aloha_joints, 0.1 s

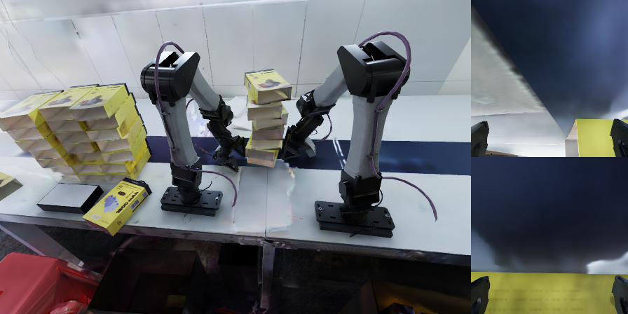R joints 19 106 54 -26 -28 117, 294 -57 25, 3 51 -86, -100 7 1, 90. L joints -11 94 40 -37 30 -91, 206 118 23, -12 -49 -87, 98 -18 -4, 90. Camera -393 -17 572, 74 19 -65, 18 -98 -8
[-0.200, 1.649, 0.702, -0.647, 0.519, -1.594, 1.00, 0.339, 1.842, 0.943, -0.449, -0.489, 2.035, 1.00]

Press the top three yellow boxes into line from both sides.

[-0.122, 1.571, 0.794, -0.781, 0.510, -1.609, 1.00, 0.272, 1.760, 1.007, -0.620, -0.476, 1.969, 1.00]
